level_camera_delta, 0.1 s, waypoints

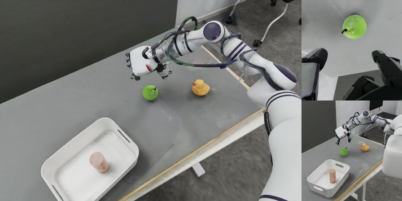R -9 622 516, 6 92 39, -100 8 -5, 82, tips 33 14 152, 32 123 160, 2 70 89, -16 71 84, -36 71 81. Camera 753, -1 84 54, 100 1 0

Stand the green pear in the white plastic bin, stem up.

R501514497499500500506t500500500i500499500
